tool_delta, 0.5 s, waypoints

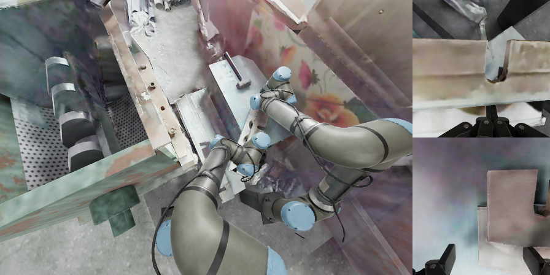R 425 872 511, 5 100 5, -36 7 -93, 88. L 265 884 119, -2 99 -13, -36 -13 -92, 0. Camera 895, 6 96 27, 100 -6 0

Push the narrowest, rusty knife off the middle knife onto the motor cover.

R517500498500500500499 L519500501500500500501
